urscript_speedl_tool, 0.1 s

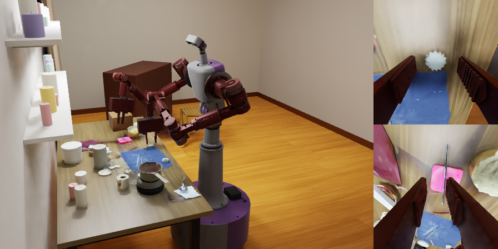R -444 748 2096, -11 97 -22, 79 22 57, 21. L -230 841 1983, 0 100 0, 93 0 37, 50. Base. Head 0 57. Camera 873, 0 34 94, 100 0 0

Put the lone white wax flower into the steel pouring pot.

speedl(in_tool([0.000, 0.000, 0.000, 0.00, 0.00, 0.00]), a=5) # right
rq_move(195) # right
speedl(in_tool([0.004, -0.022, 0.016, 0.05, -0.01, -0.01]), a=5) # left
rq_move(116) # left
set_base([0.000, 0.000, 0.00])
set_head([0.00, 0.00])
